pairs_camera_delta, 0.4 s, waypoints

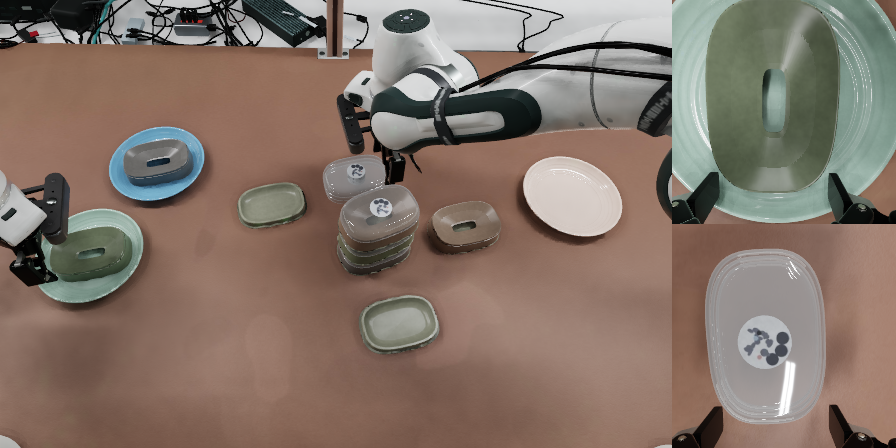R 101 -120 968, -1 51 86, -21 -84 49, 88. L -529 66 855, -1 51 86, 24 84 -49, 88. Camera 802, 1 -51 -86

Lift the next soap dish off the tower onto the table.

R: position x=+39 y=-2 z=-66 rotation rx=-0.5 ry=-1.7 rz=-2.5 grip=+1 | L: position x=-14 y=-17 z=-41 rotation rx=-0.2 ry=+0.4 rz=+0.5
